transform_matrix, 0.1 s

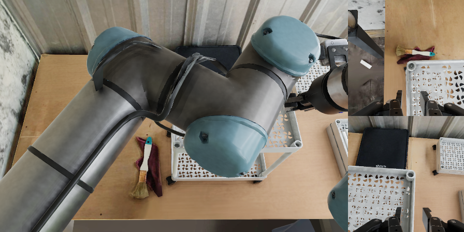R 417 -250 338, 33 -1 -95, 3 -100 2, 37. L 340 -30 334, 2 19 -98, 100 -8 1, 32. Camera 120 52 878, 46 -3 -89, -3 -100 2
right matrix: 0.945 0.034 0.326 0.417 0.038 -0.999 -0.005 -0.250 0.325 0.017 -0.945 0.338; gripper: 0.037
left matrix: 0.073 0.997 0.021 0.340 0.978 -0.076 0.192 -0.030 0.193 0.006 -0.981 0.334; gripper: 0.032

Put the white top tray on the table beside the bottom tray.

right matrix: 0.939 0.207 0.274 0.427 0.216 -0.976 -0.002 -0.238 0.267 0.061 -0.962 0.338; gripper: 0.040
left matrix: 0.245 0.967 0.074 0.349 0.959 -0.253 0.128 -0.010 0.143 0.039 -0.989 0.333
